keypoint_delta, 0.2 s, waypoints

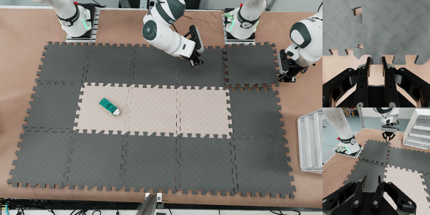R 181 827 536, 65 74 14, 20 0 -98, 42. L 655 966 499, 0 100 -3, 5 3 100, 25. Camera 1041, -1 95 32, 100 1 0

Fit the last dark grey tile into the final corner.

R501499500497502504499502496 L506514499498500474502500522
